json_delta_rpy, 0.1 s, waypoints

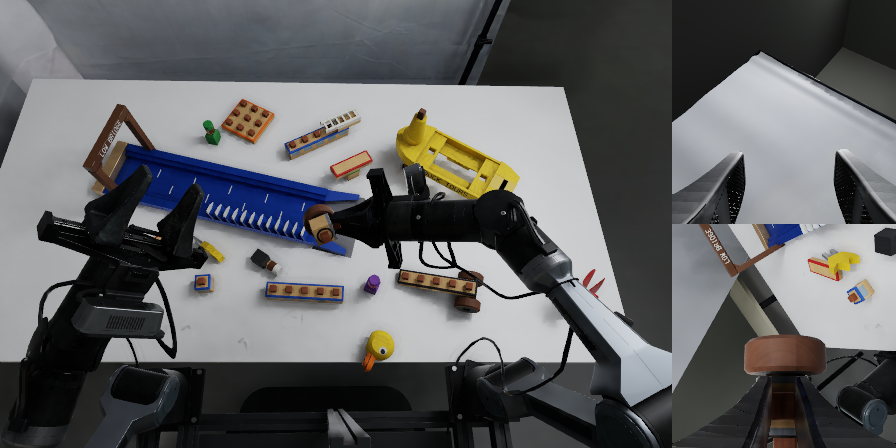R 234 -23 280, 16 90 -41, -56 -26 -79, 13. L 179 157 489, 62 -59 52, 7 -61 -79, 49. Camera -6 2 851, 38 -2 -92, -1 -100 2

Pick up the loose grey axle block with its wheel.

{"right": {"position": {"x": -33.0, "y": 7.1, "z": -7.5}, "rotation": {"roll": 3.5, "pitch": 7.4, "yaw": 2.1}, "grip": 0.00}, "left": {"position": {"x": 2.7, "y": -28.8, "z": -40.1}, "rotation": {"roll": 4.3, "pitch": 4.6, "yaw": -7.5}, "grip": 0.48}}
